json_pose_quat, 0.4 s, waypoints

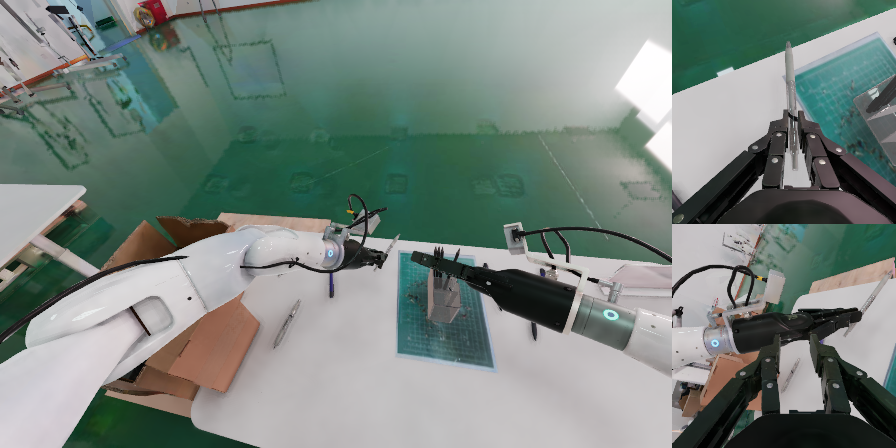R 527 -19 240, 41 87 -28, 37 -44 -82, 31. L 623 72 83, 54 -40 -74, -44 -88 16, 10. Camera 215 21 707, 61 26 -75, 25 -96 -12
{"right": {"position": [0.527, -0.019, 0.240], "rotation": [0.528, -0.798, -0.044, -0.286], "gripper": 0.031}, "left": {"position": [0.623, 0.072, 0.083], "rotation": [0.153, 0.915, -0.186, 0.325], "gripper": 0.010}}

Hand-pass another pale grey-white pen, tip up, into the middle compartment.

{"right": {"position": [0.529, -0.016, 0.243], "rotation": [0.531, -0.800, -0.043, -0.274], "gripper": 0.032}, "left": {"position": [0.590, 0.075, 0.127], "rotation": [0.224, 0.879, -0.204, 0.368], "gripper": 0.000}}
